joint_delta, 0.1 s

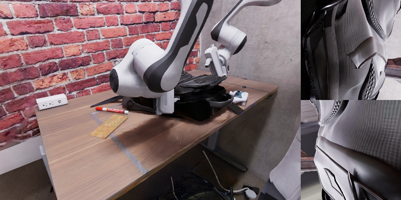R joints 22 17 -14 -132 78 106 5, 449 -18 185, -18 90 -41, -22 -44 -87, 78. L joints -3 25 28 -131 -66 85 95, 431 252 168, -2 -96 -29, 33 -28 90, 64. Camera 36 715 377, 71 -58 -40, -63 -77 0

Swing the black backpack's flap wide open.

R486503494537458440625500 L488494493489483506499501
